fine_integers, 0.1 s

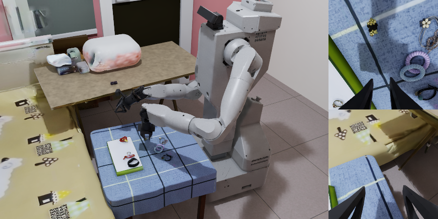R 634 -210 164, 71 -34 -61, -43 -90 -1, 58. L 518 40 76, -2 -5 -100, -93 37 0, 25. Camera 948 1490 1322, -29 -77 -56, -94 35 0
63420,-21034,16422,25971,-5951,12702,5774,51758,3969,7634,17342,-25658,461,2507

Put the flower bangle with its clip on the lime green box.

63433,-21020,16439,25968,-5950,12706,5852,46476,2707,6635,16893,-25963,405,2492
